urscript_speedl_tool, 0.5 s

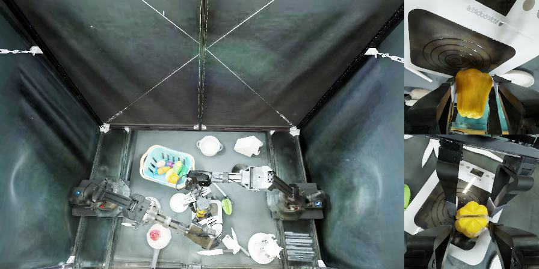R 17 1180 155, 20 80 -57, -90 -8 -42, 47. L 27 1181 130, -11 84 53, -89 16 -43, 46. Camera 1242, 2 90 44, 100 -3 0

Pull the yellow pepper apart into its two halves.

speedl(in_tool([0.007, 0.008, -0.089, 0.00, -0.01, 0.00]), a=5) # right
rq_move(248) # right
speedl(in_tool([-0.007, -0.016, -0.090, 0.01, 0.01, 0.00]), a=5) # left
rq_move(251) # left
